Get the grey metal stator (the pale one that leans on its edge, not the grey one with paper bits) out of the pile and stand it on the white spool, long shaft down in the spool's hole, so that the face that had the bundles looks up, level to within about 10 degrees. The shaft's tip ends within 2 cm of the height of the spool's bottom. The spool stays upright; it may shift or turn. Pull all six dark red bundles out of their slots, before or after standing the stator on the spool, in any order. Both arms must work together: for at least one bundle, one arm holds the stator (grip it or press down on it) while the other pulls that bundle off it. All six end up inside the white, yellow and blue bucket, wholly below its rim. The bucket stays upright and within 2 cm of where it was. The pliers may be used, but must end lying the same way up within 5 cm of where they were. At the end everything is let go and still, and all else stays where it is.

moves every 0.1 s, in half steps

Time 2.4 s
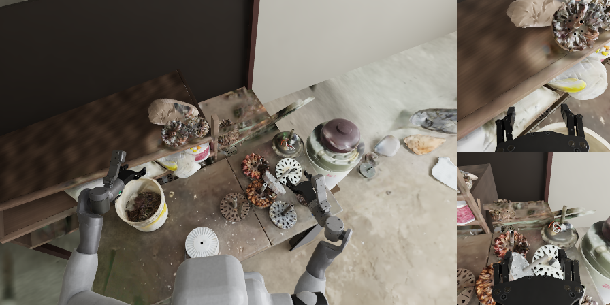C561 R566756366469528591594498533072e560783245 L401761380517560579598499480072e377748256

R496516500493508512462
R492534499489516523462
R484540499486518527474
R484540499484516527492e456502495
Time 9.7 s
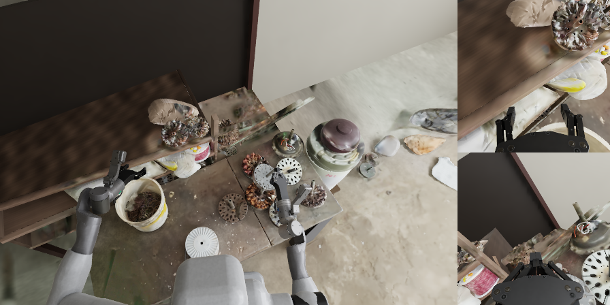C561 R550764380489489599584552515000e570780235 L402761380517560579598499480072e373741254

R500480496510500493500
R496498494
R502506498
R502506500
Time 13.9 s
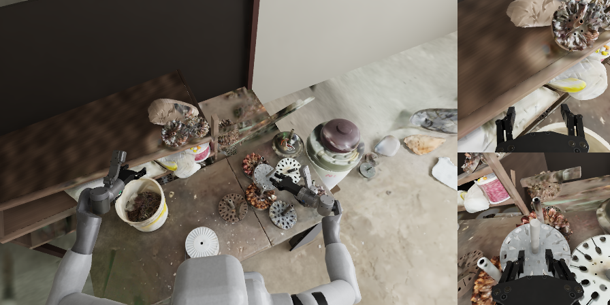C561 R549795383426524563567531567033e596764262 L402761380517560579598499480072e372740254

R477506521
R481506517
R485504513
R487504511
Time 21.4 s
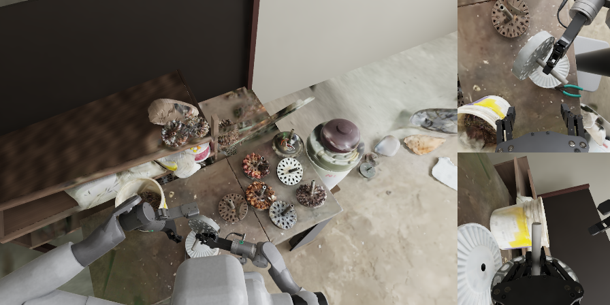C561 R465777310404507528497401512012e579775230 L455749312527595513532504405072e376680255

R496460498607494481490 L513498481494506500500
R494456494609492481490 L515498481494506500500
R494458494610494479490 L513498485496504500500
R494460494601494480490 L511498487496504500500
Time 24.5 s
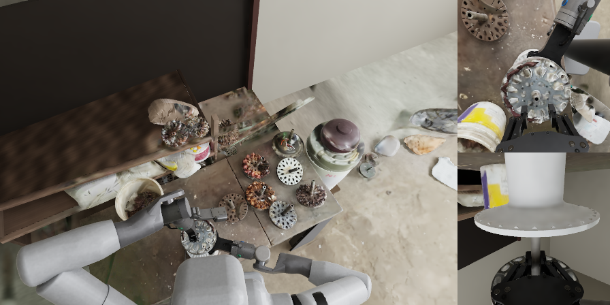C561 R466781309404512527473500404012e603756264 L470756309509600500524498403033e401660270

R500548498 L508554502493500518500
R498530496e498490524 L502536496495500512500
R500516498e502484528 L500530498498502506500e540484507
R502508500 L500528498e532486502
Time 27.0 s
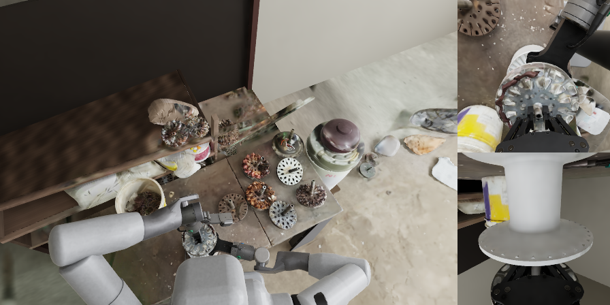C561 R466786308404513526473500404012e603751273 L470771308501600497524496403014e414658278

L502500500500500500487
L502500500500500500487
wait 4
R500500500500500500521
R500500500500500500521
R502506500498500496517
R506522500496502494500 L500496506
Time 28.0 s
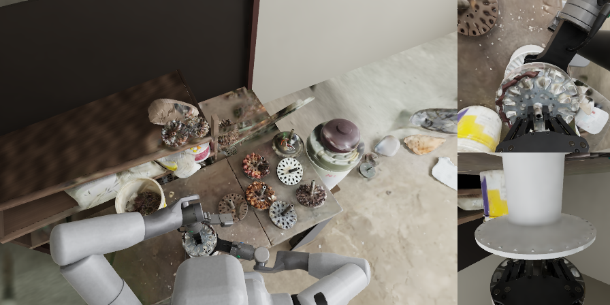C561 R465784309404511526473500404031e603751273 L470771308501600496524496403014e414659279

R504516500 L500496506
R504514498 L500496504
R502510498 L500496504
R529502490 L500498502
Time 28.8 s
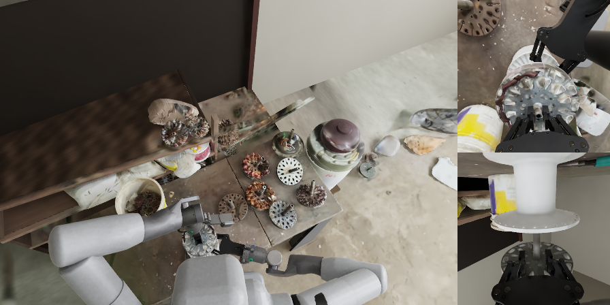C561 R477784306405513527472500404032e611743268 L470770308501600498524498403014e414658278

R559492480e533438478 L502502494502500502490
R571494480498500496500 L502500494
R551496487 L500500496
R524494494499500492500 L500530498
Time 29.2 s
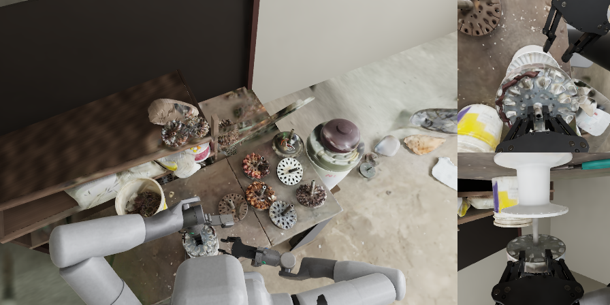C561 R489783302405516526473499404032e617731263 L471771308501600499525499403014e416658278

R508492495499500490500 L500556498
R502490496 L497550492
R500492502500500496500 L497540490
R500496504 L500538496
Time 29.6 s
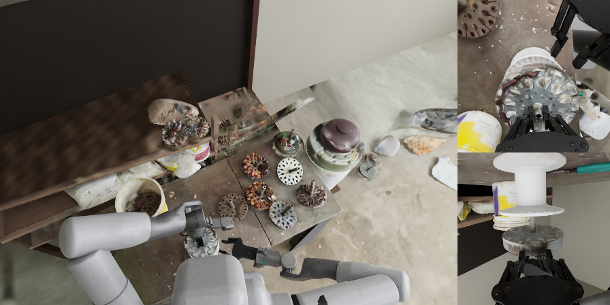C561 R490782301406521526473499404032e618728262 L471780308501600500525499403014e418661283

R500494502500500496500 L498538496e492530532
R500496500 L496532494e486532529
R500494502 L500526494
R500496504 L502520496
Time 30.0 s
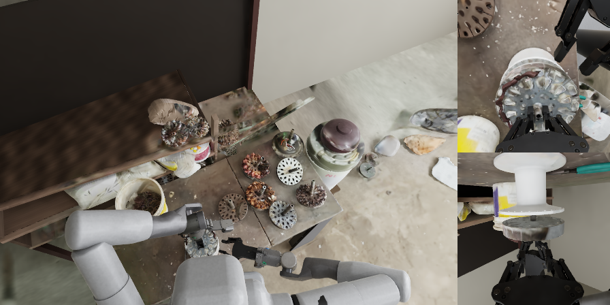C561 R490782301406522526473500404032e619727261 L471785307500600499525499403014e417665287

R500496502500500498500 L500518498
L500516498
L500516498e489522515
R500498500500500498500 L500516498e485526517
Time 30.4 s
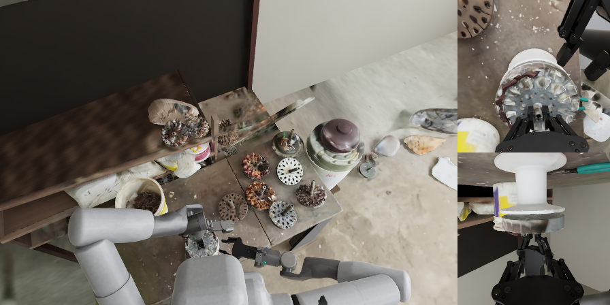C561 R490781302406523526473500404032e619727261 L470788308500600499525499403014e416668289

L500512494
L502506496
hold
hold
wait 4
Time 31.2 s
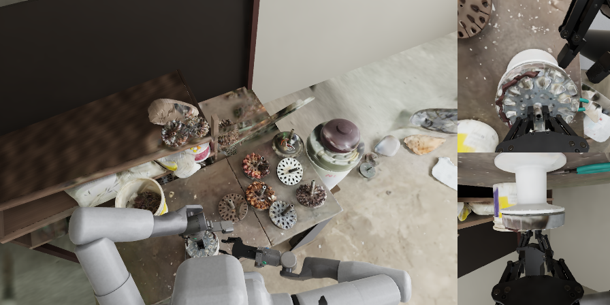C561 R490781301406524526473500404032e619726261 L471789307500600499525499403014e415669290

R500500500500500500494 L502500498502500500514
R500500500500500500494 L500500498502500500508
R500500500500500500495 L500500498500500500506
L494504496
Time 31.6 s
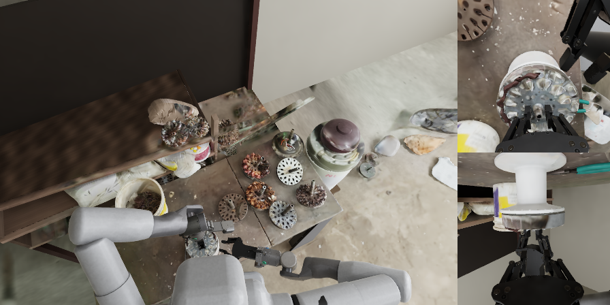C561 R490781301406524526473500404026e619726261 L471789308501600500525500403022e415669290

L496504496
L496502496
hold
L498474502500494500500
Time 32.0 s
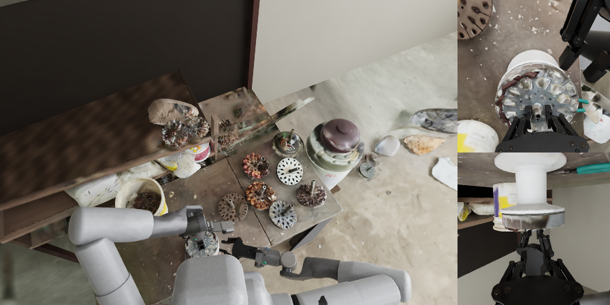C561 R490781301406524526473500404026e618727262 L471789307500600499526499403022e415669290

L498446504500488500500
R471506508 L490454531502486500500
R443512516 L481478553502486500500
R429508518 L477498555502486500500
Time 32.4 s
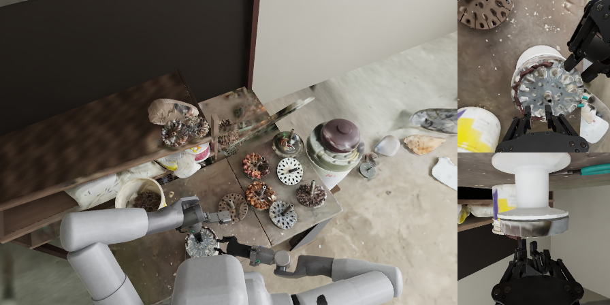C561 R483783304407524526473500404026e616733265 L468782313500600500534500406022e413667287

R437508516 L479506543500488498500
R449506513 L484506533500492498500
R465504510 L489504521500494500500
R471504508 L495514510500494500500
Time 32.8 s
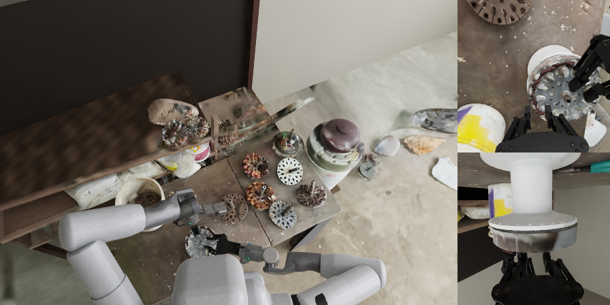C561 R474784306406524526473500404026e610741271 L465783319500600500539500408022e411669288

R473506508e480512531 L498522504
R474504506e480508531 L500524502500496500500
R478504503 L500520502
R482504501 L500516502500496500500e493520512
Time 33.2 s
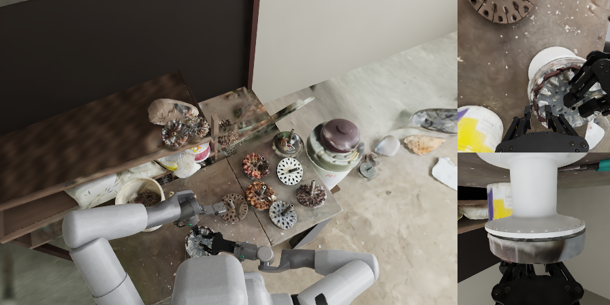C561 R469785308406523526473500404026e607744276 L465787320500600500542500409022e412671290

R486506501 L500514502e491522511
R486506501 L502514500
R486506501e487500523 L502514502498498500500
R486504501e488496525 L502510504
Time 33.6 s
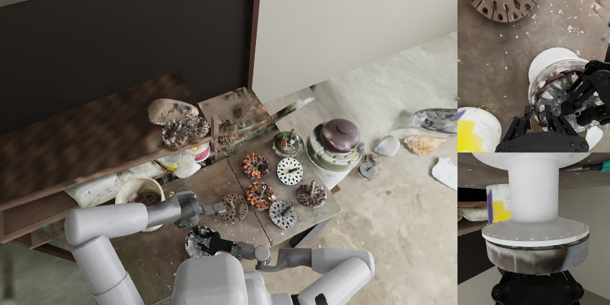C561 R467786308407524526473500404026e605745278 L465790320500600500543500410022e411674292

R492500499 L500506502
R494498498
R496498496
R496498496
R496498496
R496498496
R496498498
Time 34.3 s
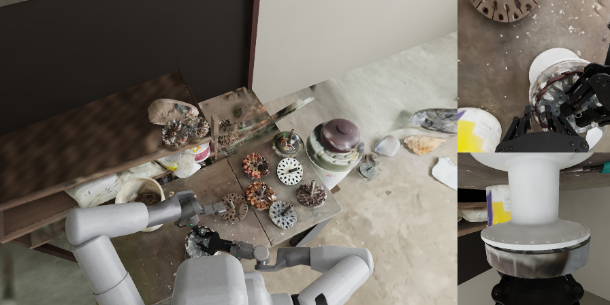C561 R467786308407524526473500404026e604744280 L465790320500600499543499410022e411674292

R498498498
hold
hold
R500498500500500500475 L500502500500498500478
R500498500500500500475 L500502500500498500478
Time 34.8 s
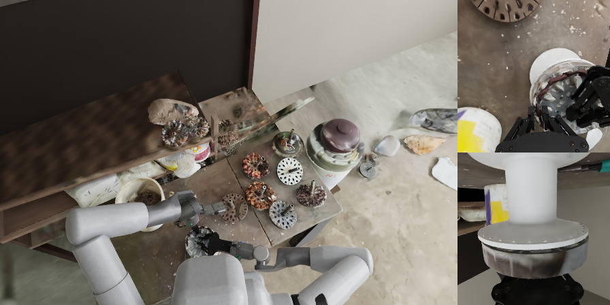C561 R466786308406524526474500404015e604744280 L464790320500600500544500410010e411674292

R500500502500502498486 L502500498500500500489
R502500502500502498487 L502498498500500500494
R502500502500500500487 L500498498500500500494
L500498498500500500494
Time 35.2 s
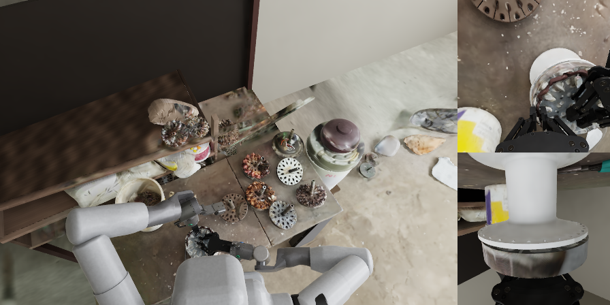C561 R466786308406524526473500404015e604744280 L464791320500600500544500410007e411673292

L498470500
L496440500
L498452504
L485454515504502498494
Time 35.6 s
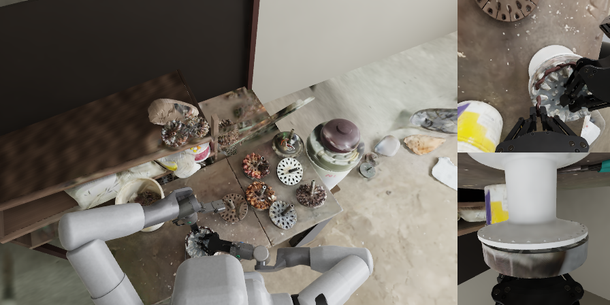C561 R466786308406524526473500404015e604744280 L464783320500600499544499410007e410670288

Re497490514 L471444516502504498494
Re497488516 L467432522502504498494
L481456517
L473464520502502498494e492478471
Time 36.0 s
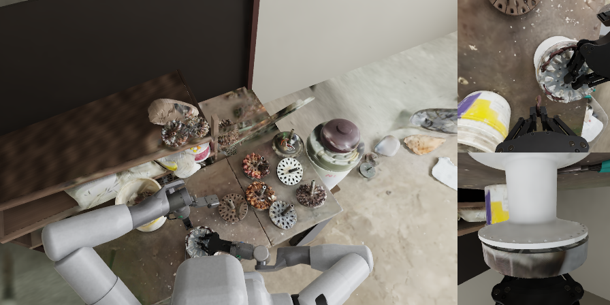C561 R466786308406524526474500404015e604743281 L458773322500600499540499408007e403669282

L452462523e486476463
L440452532504502500494
Re497488516 L463468522
Re495486518 L461476522502500500494
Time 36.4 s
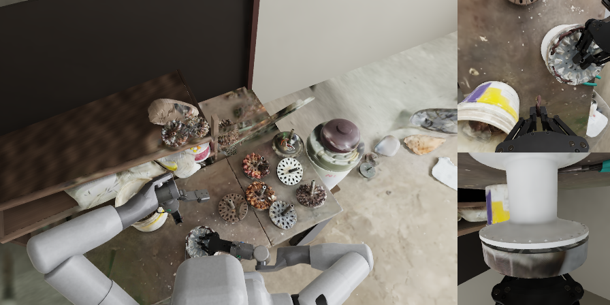C561 R467786308407524526473500404015e604742282 L449766326500600499537499407007e400665276

L444476525502504500494
L432472532502502500494
L454480523e473514486
L454488525502500500494e464524492
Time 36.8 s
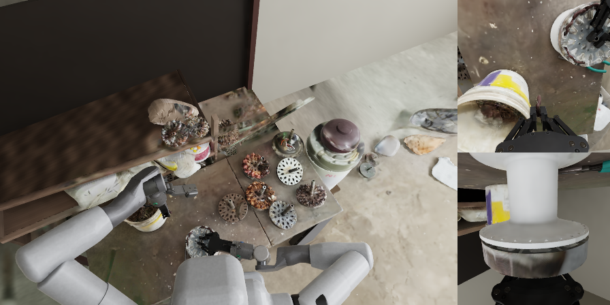C561 R466786308407524526473500404015e604741283 L439762330499600499535500406007e396665272

L446494525500504496494
Re495488516 L432494530500504498494
Re495488516 L451494521
L453506521502500500494e464536498
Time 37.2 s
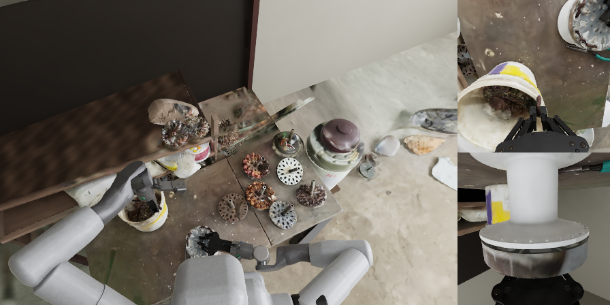C561 R466786308406524526473500404015e603740285 L428761335499600499531500405007e392668270

L442518526502504500494e454550501
L438526526500502496494
L461514518
L465530514500502500494
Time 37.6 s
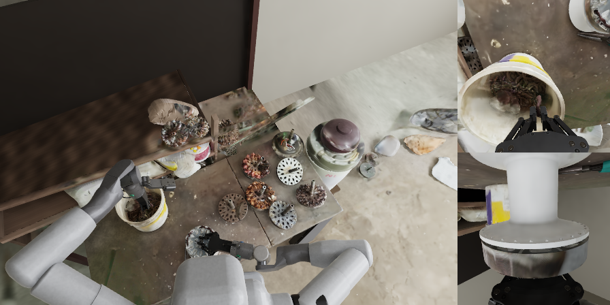C561 R466786308406524526473500404015e603740285 L419765339500600500529500404007e386675270

Re495488514 L461548518e471552510
Re495488516 L453562517500502500494e463566512
L475540508
L486544505500502498494
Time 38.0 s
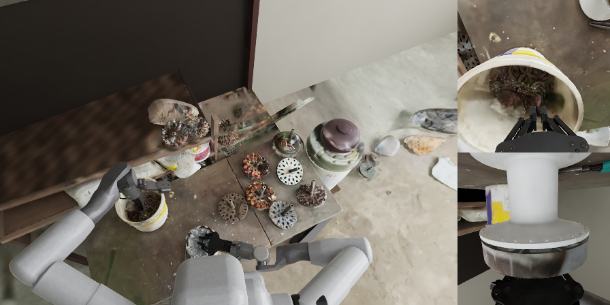C561 R466786308407524526473500404015e603738287 L412774341500600500526500403007e382684272

L487560509500504500494
L484572503498504500494e485552513
L486550503e484548507
Re495490514 L498540500500502498494
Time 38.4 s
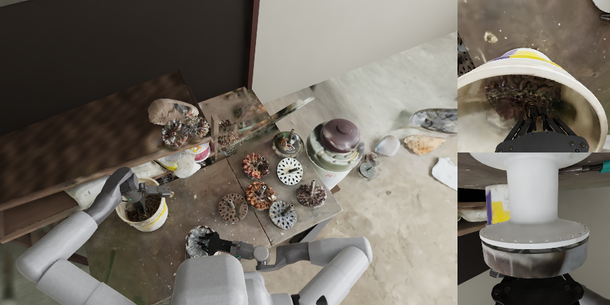C561 R466786308407524526473500404015e603738287 L410785342500600499523499403007e380691274

Re495488514 L500538502
L498538500
L498530500500502500494
L498524502e492526501
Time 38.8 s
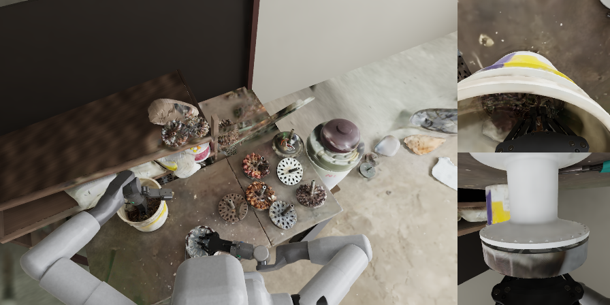C561 R466786308407524526473500404015e602737288 L411792342500600500521500402007e379694276

L496518502e492526499
L498518500
L496516502
Re495490512 L496514504500502500494
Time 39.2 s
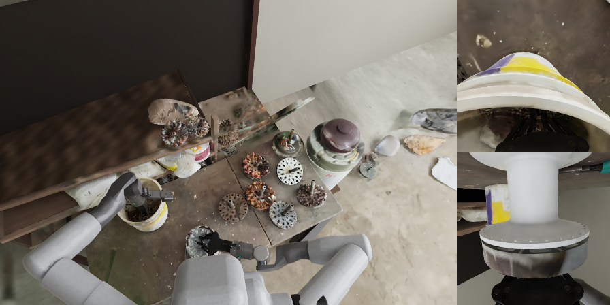C561 R466786308407524526473500404015e602737289 L411795342500600499521499402007e379697276

Re493490514 L498514502
L496510502
L496506502
L496502504
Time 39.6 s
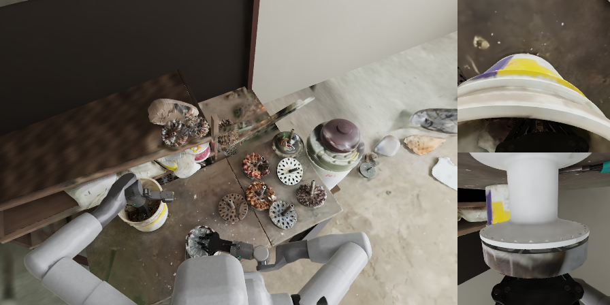C561 R466786308407524526473500404015e602736290 L411797341501600499520499402007e379698277

L496500504
L498500504
L498500504
hold
hold
